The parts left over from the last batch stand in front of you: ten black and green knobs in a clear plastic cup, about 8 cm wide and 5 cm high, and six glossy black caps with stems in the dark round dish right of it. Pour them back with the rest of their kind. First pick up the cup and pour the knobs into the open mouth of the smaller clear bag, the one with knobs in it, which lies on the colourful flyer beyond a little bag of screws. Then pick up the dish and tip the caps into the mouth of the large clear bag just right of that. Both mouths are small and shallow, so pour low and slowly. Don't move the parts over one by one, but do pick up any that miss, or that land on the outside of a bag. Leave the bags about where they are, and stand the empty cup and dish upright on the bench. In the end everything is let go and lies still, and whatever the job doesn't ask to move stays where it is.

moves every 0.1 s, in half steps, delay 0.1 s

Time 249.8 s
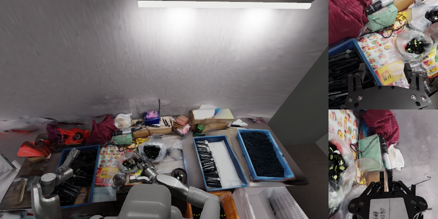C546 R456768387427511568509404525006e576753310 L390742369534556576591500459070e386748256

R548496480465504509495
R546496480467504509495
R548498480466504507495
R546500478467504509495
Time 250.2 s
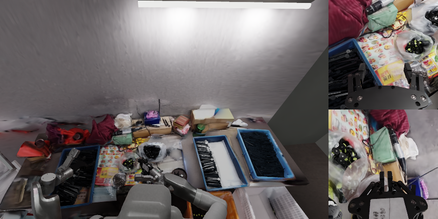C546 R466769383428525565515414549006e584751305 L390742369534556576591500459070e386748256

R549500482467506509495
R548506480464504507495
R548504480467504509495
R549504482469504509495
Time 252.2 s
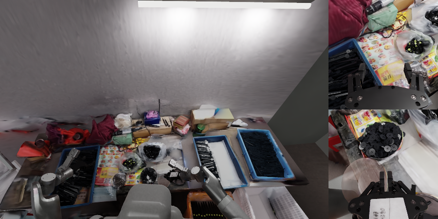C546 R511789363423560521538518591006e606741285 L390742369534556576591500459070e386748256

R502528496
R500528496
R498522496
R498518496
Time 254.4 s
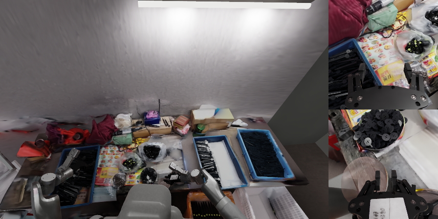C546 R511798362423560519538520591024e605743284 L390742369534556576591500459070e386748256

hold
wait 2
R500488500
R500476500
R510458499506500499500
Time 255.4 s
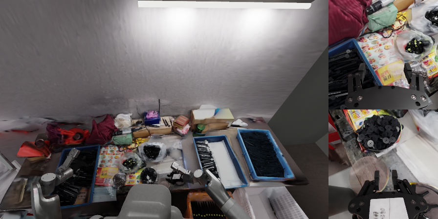C546 R518788360425561527538506592024e611735278 L390742369534556576591500459070e386748256

R544502478515500489496
R550498476523500488500
R550502478517500489500
R540504477513500491500
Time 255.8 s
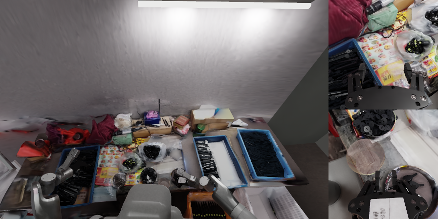C546 R527788356430562535539492592021e617723271 L390742369534556576591500459070e386748256

R537500483515500493500
R533502483511498493500
R525502488507500493500
R519500490507500493500
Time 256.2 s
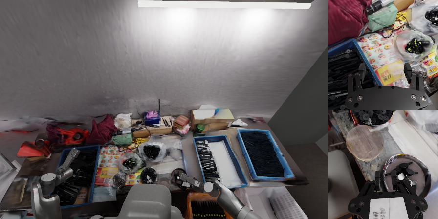C546 R534788354433562541538482591021e619714268 L390742369534556576591500459070e386748256

R513500491506500496500
R511502491504500498500
R509502491504500498500
R509502493504500498500
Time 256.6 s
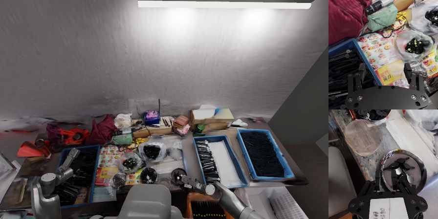C546 R537788353435562544538477590021e620709267 L390742369534556576591500459070e386748256

R507500493504498498500
R509500493
R507500493504500498500
R504502496
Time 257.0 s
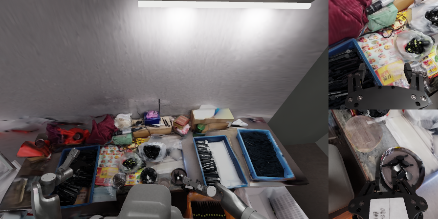C546 R539788352436562545538474589021e620706267 L390742369534556576591500459070e386748256

R497502494
hold
hold
R494506501500494500500
R490512505500490500500
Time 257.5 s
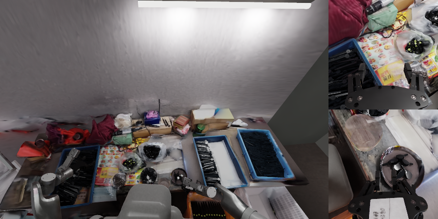C546 R538789351435562544536474589021e620707267 L390742369534556576591500459070e386748256

R485524515500484502500
R484532521500480502500
R488520521502488502500
R491516515502494502500
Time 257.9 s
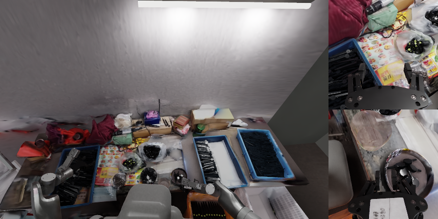C546 R535794353430562536525474593021e618718268 L390742369534556576591500459070e386748256

R493522507
R493524507500496500500
R492518505
R495512506
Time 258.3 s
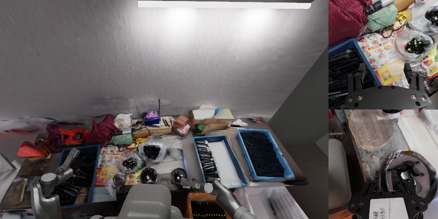C546 R534798354429562534522474594021e617724269 L390742369534556576591500459070e386748256

R496510504
R498508502
R498510502
R498510502
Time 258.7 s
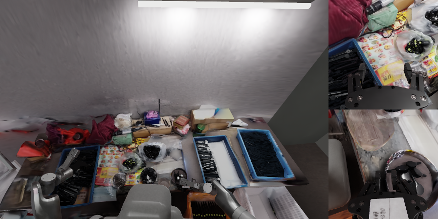C546 R533800355429562534522473594021e616726270 L390742369534556576591500459070e386748256

R496510500
R498508500
R498504502500498500480
R500500502500498500480
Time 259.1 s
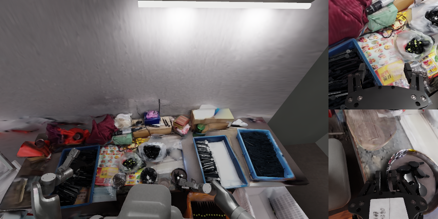C546 R532802355429562533521474594010e615727270 L390742369534556576591500459070e386748256

R500498502500500500490
hold
hold
hold
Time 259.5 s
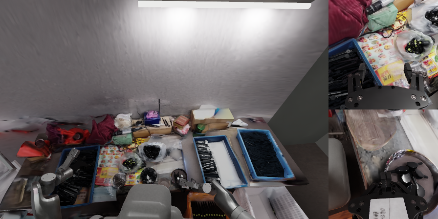C546 R532802355429562533521474594002e615727270 L390742369534556576591500459070e386748256

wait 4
R500496500
R500490500
R498470502
R494452504
R477438512500502504499
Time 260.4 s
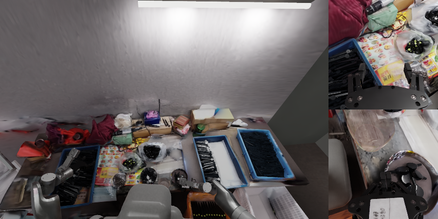C546 R532797355429562533522474594002e616726271 L390742369534556576591500459070e386748256

R461434517499504506499
R440434527499504506499
R425438536499506508499
R421444535501506510499
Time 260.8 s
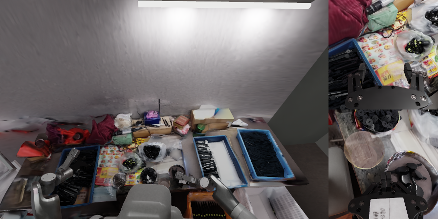C546 R522786360429561535527479594002e614729274 L390742369534556576591500459070e386748256

R428454532501504510499
R438462527499504508499
R438464525499504508499
R434464528499506508499
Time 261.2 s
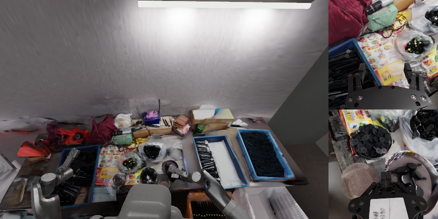C546 R510779366428559537533482593002e609738281 L390742369534556576591500459070e386748256

R440468525499504508499
R438468525499504508499
R436472530499506508499
R440474525499504508499
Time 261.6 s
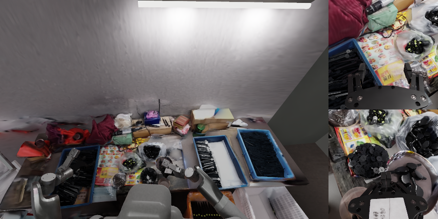C546 R498774371427556539538485591002e601746289 L390742369534556576591500459070e386748256

R442478525499506506499
R436478530499508508499e441538537
R440480523499504508499
R442482527497504508499
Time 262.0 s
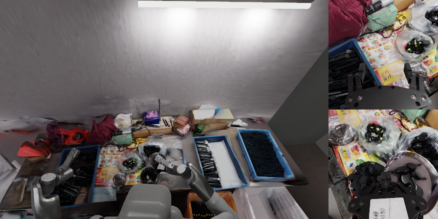C546 R486770376426554541542490590002e591752296 L390742369534556576591500459070e386748256

R439482533499508506499
R440484525499506506499
R440486523497504508499
R436490531497506508499
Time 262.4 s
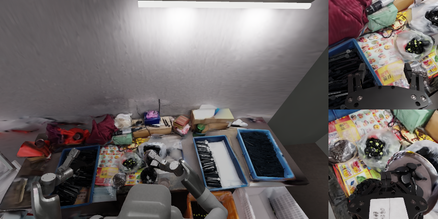C546 R476768382426552543547494588002e579756302 L390742369534556576591500459070e386748256

R436490528497506506499
R444492523499506506499
R456494520501504506499
R463498513498502504499
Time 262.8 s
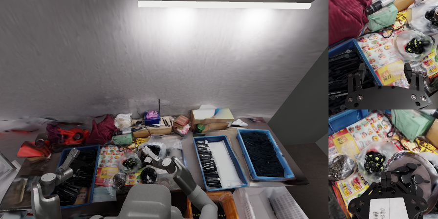C546 R465767387426550545551498586002e569759306 L390742369534556576591500459070e386748256

R471496513
R477496512500502502499
R483498509
R485498507500502502499
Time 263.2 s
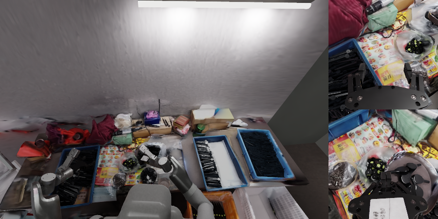C546 R460767389426550546552499585002e564759308 L390742369534556576591500459070e386748256

R487496507
R489496507500502502499
R489498507
R486498505
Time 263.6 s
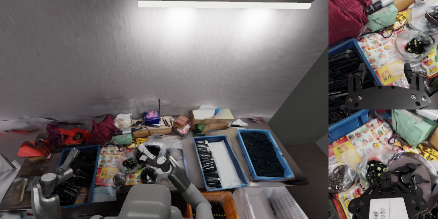C546 R458767390426549546553500585002e562759309 L390742369534556576591500459070e386748256

R489498507500502502499
R492496505e503494508
R498496502e509494507
hold
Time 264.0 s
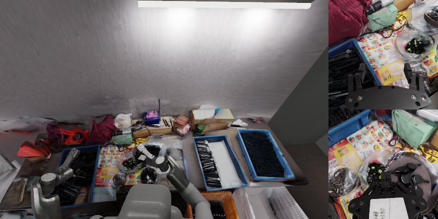C546 R457767390426549547554501584002e561759309 L390742369534556576591500459070e386748256

hold
R498496500
hold
hold
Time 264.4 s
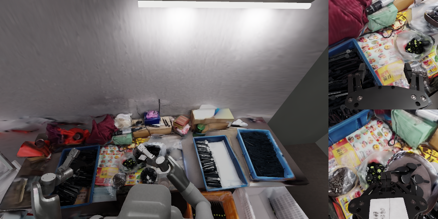C546 R457767391426549547554501584002e562759310 L390742369534556576591500459070e386748256

hold
R500498500498500504499
R500496502499500506499
R506494503493500511499
R510490505489500517499
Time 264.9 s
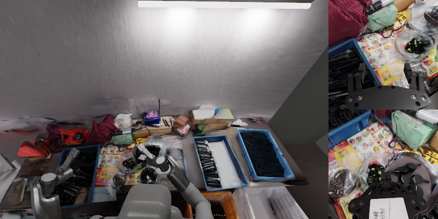C546 R456766390424546545553505585002e562759309 L390742369534556576591500459070e386748256

R517490511488502521499
R517490511486502523499
R519492512486502525499
R521492512486502525499
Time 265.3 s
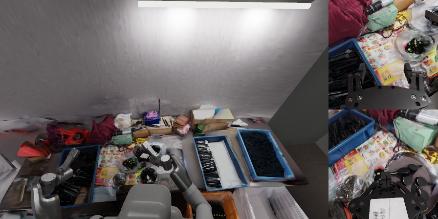C546 R458762392417536542551521583002e563761307 L390742369534556576591500459070e386748256

R523494514484502523499
R523492514486502525499
R523492514486502525499
R525494514484502523499
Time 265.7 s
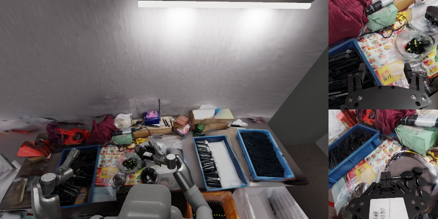C546 R462760394411525539546538580002e563762304 L390742369534556576591500459070e386748256

R525492516484502525499
R525492516486500527499
R525496516486500525499
R528496518484502523499
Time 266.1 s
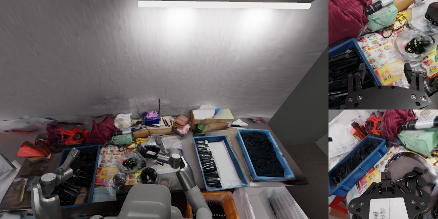C546 R467758397408512537537554576002e562763302 L390742369534556576591500459070e386748256

R523494516486502521499
R521496514488502521499
R519496510490500519499
R519498510491500515499
